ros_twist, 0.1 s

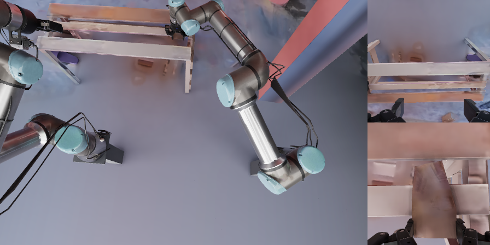R 682 113 447, 9 0 -100, 0 -100 0, 62. L 369 557 847, 49 -1 -87, 3 100 0, 87. Camera -143 19 1517, 28 2 -96, 8 -100 1

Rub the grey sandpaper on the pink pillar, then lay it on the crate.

right_twist: {linear: {x: 0.000, y: 0.000, z: 0.000}, angular: {x: 0.00, y: 0.00, z: 0.00}}
right_gripper: {position: 0.044}
left_twist: {linear: {x: 0.000, y: 0.000, z: 0.000}, angular: {x: 0.00, y: 0.00, z: 0.00}}
left_gripper: {position: 0.087}
